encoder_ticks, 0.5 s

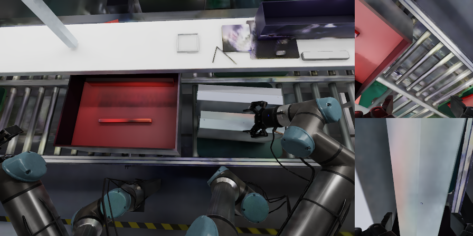R joints 49 -114 118 -79 -63 229, 360 -272 291, 13 49 -86, -99 8 -10, 88. L joints 120 -121 107 -106 -84 -10, 249 629 461, 39 34 -86, -66 75 0, 88. Camera 156 -27 1037, 28 7 -96, 2 -100 -7
2611,747,3385,1153,1335,4651,88,3414,669,3268,838,1090,1934,88

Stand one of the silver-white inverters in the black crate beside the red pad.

2615,755,3416,1114,1334,4655,87,3414,669,3268,838,1090,1934,88
